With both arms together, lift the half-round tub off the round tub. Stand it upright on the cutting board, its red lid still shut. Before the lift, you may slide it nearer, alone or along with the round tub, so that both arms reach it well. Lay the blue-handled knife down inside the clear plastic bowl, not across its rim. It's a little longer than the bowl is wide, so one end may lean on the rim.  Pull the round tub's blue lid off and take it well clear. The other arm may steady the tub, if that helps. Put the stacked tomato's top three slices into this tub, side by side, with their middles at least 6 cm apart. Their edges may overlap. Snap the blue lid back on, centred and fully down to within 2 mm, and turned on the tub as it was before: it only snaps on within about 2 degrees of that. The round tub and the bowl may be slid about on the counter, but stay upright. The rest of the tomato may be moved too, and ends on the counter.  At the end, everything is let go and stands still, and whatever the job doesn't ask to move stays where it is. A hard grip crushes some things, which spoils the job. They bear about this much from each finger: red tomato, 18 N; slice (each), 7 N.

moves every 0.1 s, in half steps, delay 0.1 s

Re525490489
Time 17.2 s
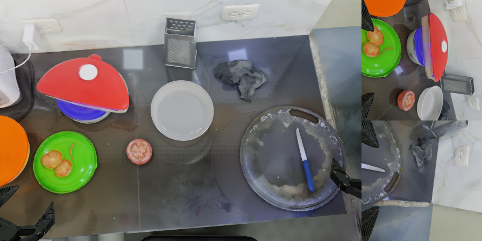C572 R603709297477556579596500528095e595702178 L414713272532557576592499462095e436682150

Re551478478
R507500495e563470470
R509502494e563466472
R509502496e563462472
R511502496e562460474
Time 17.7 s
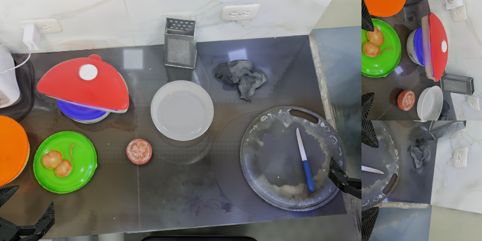C572 R601709298475555580596501529095e606697173 L414713272532557576592499462095e436682150

R519502496499502494500e567452473
R523502496499502494500e571444473
R523502496497504493500e574438476
R520500500499504496500e574434478
R508498502
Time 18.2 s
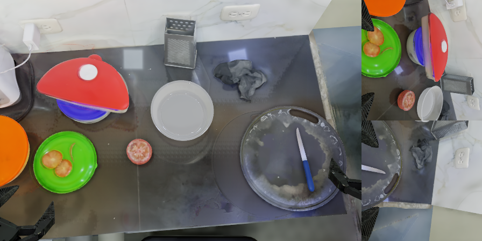C572 R602709297476556579596500529095e617688168 L414713272532557576592499462095e436682150

R506502499
R500494502
R502494502
hold
hold
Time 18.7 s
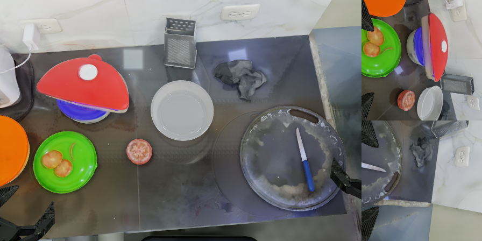C572 R603709297477556579596499528095e622684166 L414713272532557576592499462095e436682150

hold
hold
hold
hold
R495514497492504498495 L524506515498500502494
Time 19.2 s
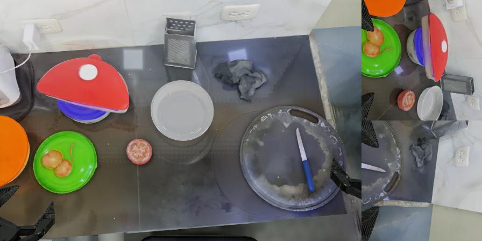C572 R603709297477556579596500528095e623684167 L414713272532557576592499462095e436682151

R491528492482506496495 L547510528495502503494
R482536490475504495487 L581514545495506503485
R481542492471506494488 L595518554493506503488
R480540498471508494483e502536604 L608518560493508503482e462518549
R477538502472508496487e526504593 L608514562493508505487e458524565
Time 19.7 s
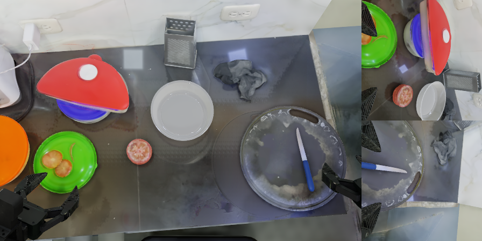C572 R601720292484574566598501522082e623689180 L428717281530562572592500462081e433685157

R487550493467508493483 L609516558493508505483
R487560485463508493488e563456572 L610512561493508503488
R483564482461508492483e578432569 L610514561493508503483
R492568478459508490488 L609510565495508503487
R493552482467504491487 L610510563495508503482
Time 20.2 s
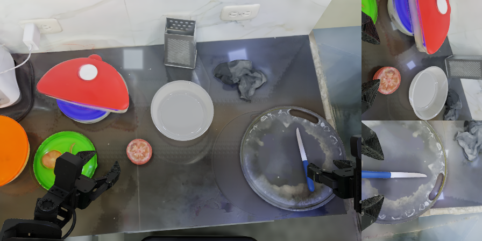C572 R596733290492590543599502513059e634683198 L453723295530569566591501459058e427694179

R494538491477504493492e528460555 L607512564495508503487
R496516499489502496495e522466531 L607512564493508503483
R502504500 L608512562493508503488
L593514565493504507483e494482633
L598516571491504506487e522484635
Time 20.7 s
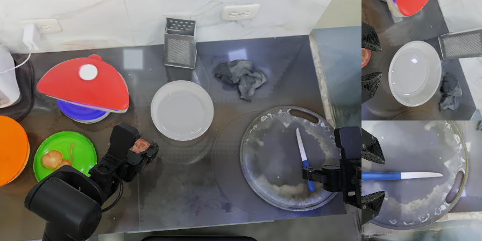C572 R595740288497595530599500510049e640675207 L478728308531574560589500454035e431700208

Re508488500 L606518570491506506482e548488628
Re510486500 L607516566493506505487
L604516562493506503485
L605516558491506502490
L586512550493504505486
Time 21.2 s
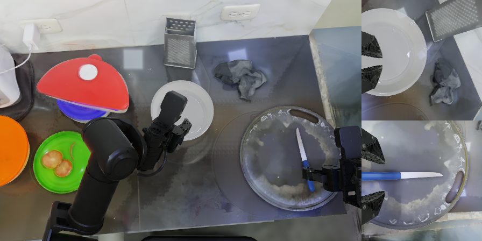C572 R595740288497595530599500510049e640674208 L503734324529580553587501451012e442697234

L571508541495504503491e532466565
L538504522e502474539
L504504509
L496500501
L498500500
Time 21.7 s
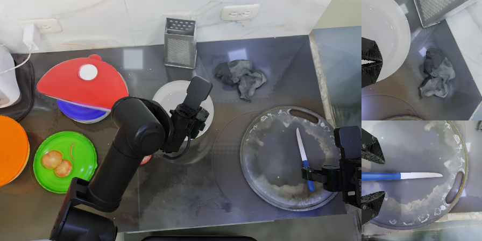C572 R595740288497595530599500510049e640674208 L515736330529582550586500449000e450693245

hold
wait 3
R498534502502498500487 L501516506
R493568505502496500487 L502530513
R489566496497498504484 L501550516
R489544494497500504490 L502560519e477482512
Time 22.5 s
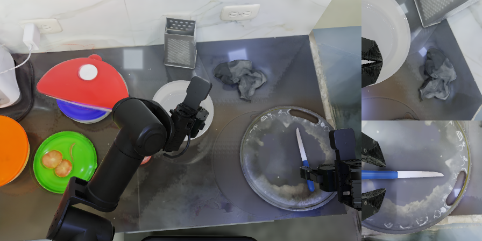C572 R594747289496595532599500512038e638677207 L515739333529581550586500449000e448692245

R497522495498502502494 L516554513e491484515
R497510493 L527540509
R499502496500500500469 L549518502
R498502498500500500470 L560506496
R500502498500500500479e508492502 L564500496
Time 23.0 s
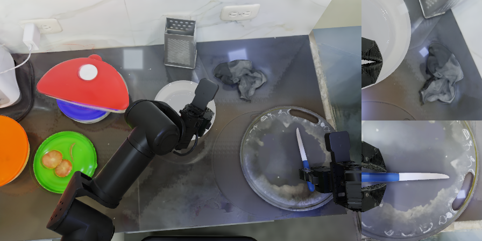C572 R594751289496595531599501512019e636679206 L521749335528582550586501449000e450690248

R500502500500500500485e507490504 L564498496
R501502496498498500485 L562498496e535490519
R500502498500500500485 L562500496e533486521
L559500500
L564500496
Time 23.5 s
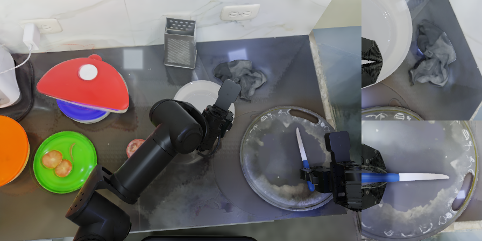C572 R594751289496595531599501511016e637679206 L535749335528582550586501449000e459689251

L554498496
L542500496
L515470499e501484516
L494442499e484478521
L475424511
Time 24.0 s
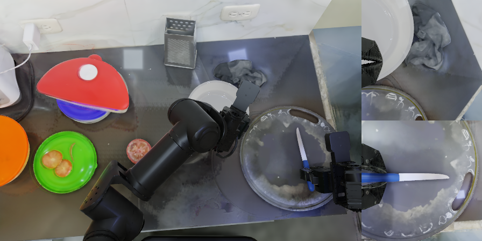C572 R594751289496595531599501511016e637678206 L545746333529582549586500449000e465687254

L478424508
L489452506
L497482505e490490508
Le493492507
L497500504
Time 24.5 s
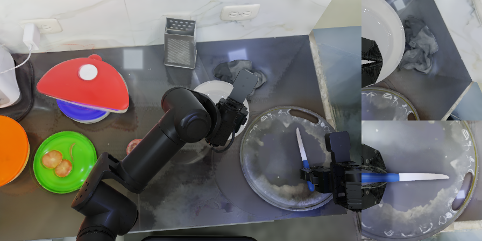C572 R594751289496595531599501511016e637678206 L541734334529582549586500449000e462685256

hold
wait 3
L469490500500498500500
L437482500498496500500
R496482501 L393474505498490502500
R491462504 L375466504500490502500e406488489
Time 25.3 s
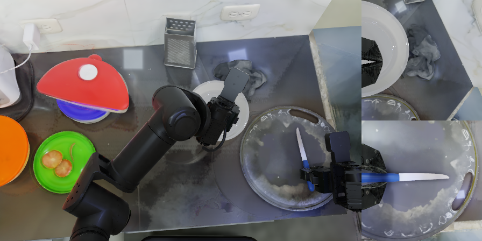C572 R594751288496595531599501511016e637678207 L533732334528582549587500450000e456684256

R465436530506498501490 L366464506500490500500e396478487
R441420549510498500490 L360464509500490502500
R416428565512498502490 L364462506500488502500
R404442571513496505490 L364464506500488502500
R398460573513496505490e462510578 L365470504500490502500e405456473
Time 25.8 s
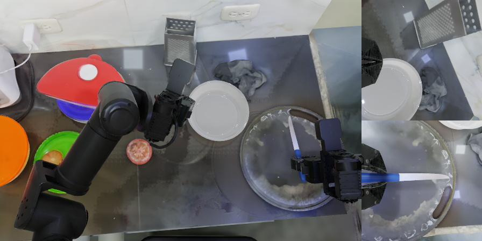C572 R582738296496594534599500512016e634679217 L500723334523583550591500458000e434679251

R396470573513498505490e458508577 L362474505500490502500e404448469
R400478572514496503490 L358480506499490504500
R396480573516496503490 L362482507498488502500
R392482570515498505490 L358488508498488502500
R391482568513498505490e434506566 L358494506498488502500e435448456
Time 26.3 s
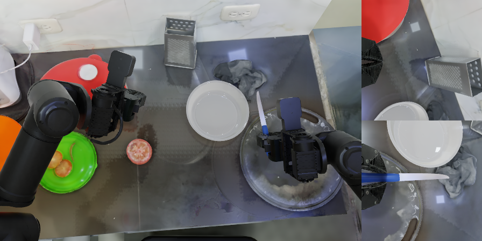C572 R558734312494589544599500514016e620684233 L467718335519584550594500466000e414669243

R393484568511498504490e434496566 L358498506500488502500e439444457
R396482571514496503490 L356500508499488504500
R396492569514496503490 L358502504497488504500
R398504563513496505490 L360500505497488504500
R431542539507498504490 L360498507498488502500
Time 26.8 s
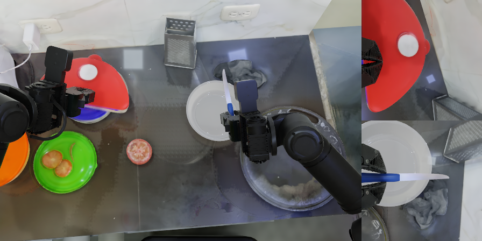C572 R533734329492584553599500516016e604686246 L432717337513585550597500474000e402658234

R466574516 L362500507498488502500
R493566503 L358500506498488502500
R496538497 L362498505498490502500
R497510504 L378508506498490502500
L398520510498492502500
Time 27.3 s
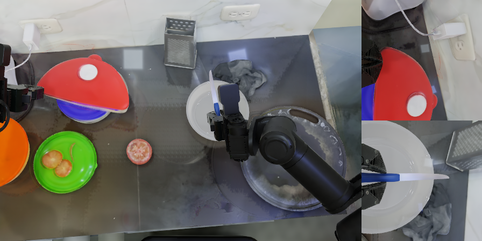C572 R527747332491583555599500517016e597688247 L398718339508586550598501483000e398651232

R497494504 L433528511
R497494504 L461528511
R497494504 L484516507
R497494504 L496506501
R498494502
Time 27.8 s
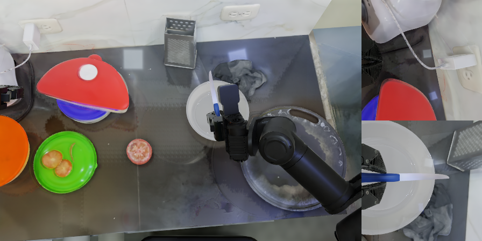C572 R527747332491583555599500517016e597688247 L385723341506587549599501486000e400650235

hold
hold
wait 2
R500500500500500500523 L502514509
R500500500500500500523 L503528517
R500480500500500500522 L505544524
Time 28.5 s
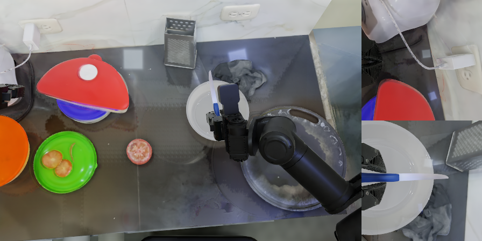C572 R527747332490583555599501516024e597688247 L385724342506587549599501485000e401651236

R500462500500500500511 L504552529
R504438521502500500514 L506556532
R508426540502500500511 L506556532
R506436554505494503517 L503546525
R501456557507486504513 L502538519
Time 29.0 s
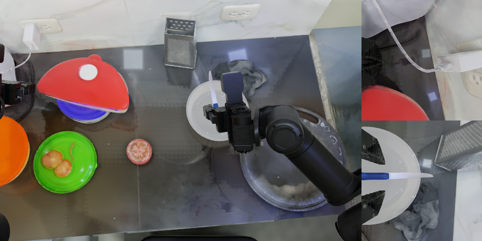C572 R527735336489583555598502517049e597684251 L386737350507587549599501485000e408656245

R499478536509482504513 L511518506
R494484519511482504508 L527506495
R490494500509480504508 L543500488
R488496498509480504506 L548502483
R490498498509480504507 L556502483
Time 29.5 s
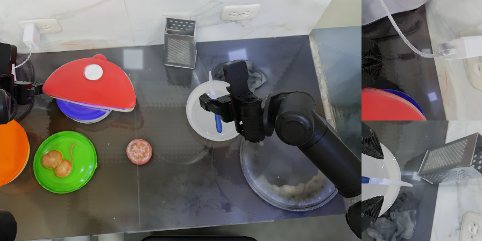C572 R523729343475577559594505533065e602680253 L393740351506587549599501486000e410659245

R489500496511480504505 L560502484e491526472
R489498494511480504507 L567500489e500530480
R486502489509480504505 L576502495
R487504491509480504506 L591504496501504494500
R485504491509480504500 L593506494501504496500
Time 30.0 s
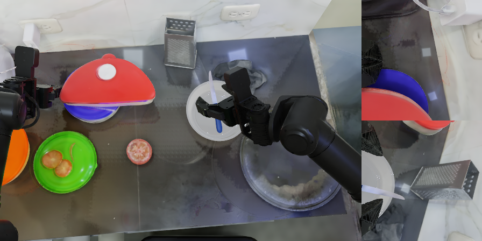C572 R518727342459569560586506551074e608678252 L407740349505587550599502486000e409664241

R488504489509480504506 L585506493
R486502489509480506505 L587506493
R487502491509480506506 L589506493
R487504491509480504500 L587506491
R488504489509480504506 L577506493
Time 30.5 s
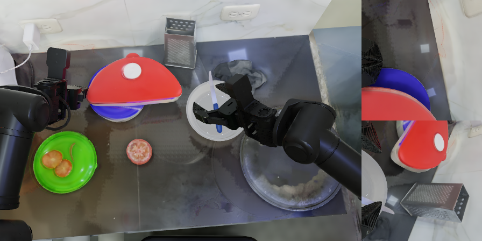C572 R513726339444560557574506567082e613677250 L426740348505586550599503486000e412670241

R487502491509480504500 L563506492
R487502491509480504506 L527480495504512493514
R487504491509480504500 L500452498508522489507
R489504492509480506506 L474432499516530493510
R489506494509480506505 L472426498518536491505
